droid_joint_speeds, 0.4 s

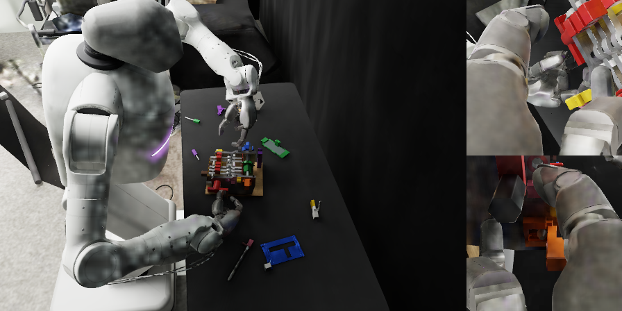R joints 0 -50 62 98 -60 8 -5, 318 -106 78, -2 98 -17, -69 11 71, 38, tips -49 -72 199, -46 -118 199, -24 -78 97, -5 -82 91, 16 -87 80. L joints 85 -44 -6 93 -71 38 1, 345 74 191, -66 -20 -72, 73 -42 -55, 47, tips -50 67 199, -48 123 199, -25 77 99, -5 79 94, 14 83 85. Camera 259 -829 1058, 8 68 -73, 99 -12 0

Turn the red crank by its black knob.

[0.02, 0.04, -0.03, 0.00, -0.03, -0.02, -0.02, 0.56, 0.000, 0.000, 0.000, 0.000, 0.000, 0.000, 0.000, 0.000, 0.000, 0.000, 0.000, 0.000, 0.000, 0.000, 0.000, 0.00, 0.00, 0.00, 0.00, 0.00, 0.00, 0.00, 0.48, 0.000, 0.000, 0.000, 0.000, 0.000, 0.000, 0.000, 0.000, 0.000, 0.000, 0.000, 0.000, 0.000, 0.000, 0.000]
